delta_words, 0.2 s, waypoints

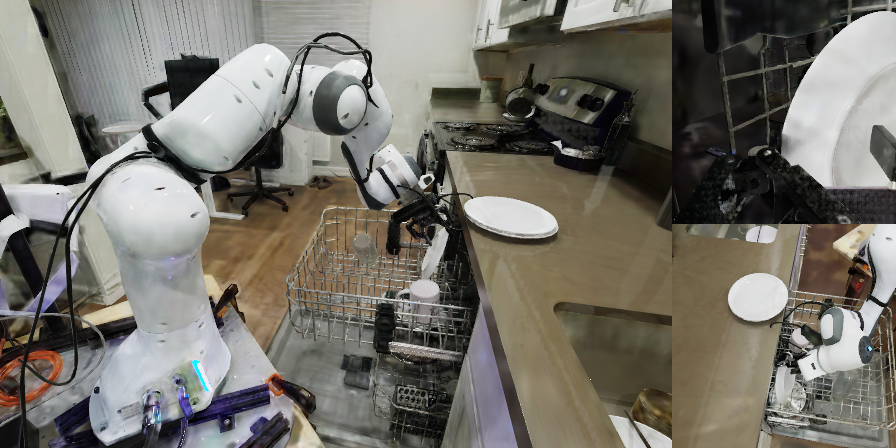R 337 516 910, 59 79 -16, -76 61 22, 69. Camera 580, 0 45 89, 100 0 0

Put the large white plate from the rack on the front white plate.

R left 16 up 6 away 17 tipaway 4 ccw 2 tipleft 11 close 12
